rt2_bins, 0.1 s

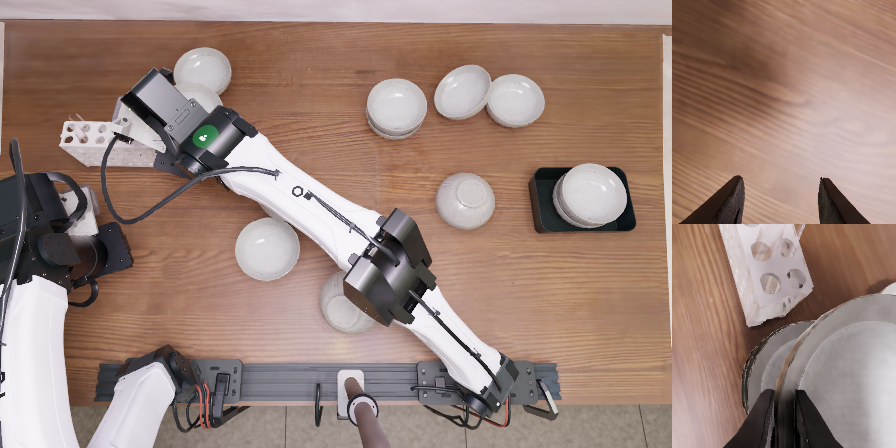R 379 257 165, 41 51 -76, 91 -30 29, 10. L 194 347 141, 24 16 -96, 40 -91 -6, 37. Camera 59 -4 785, 28 -1 -96, 1 -100 1

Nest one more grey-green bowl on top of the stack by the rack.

0 128 129 124 127 128 128 255 128 128 128 128 128 128 155
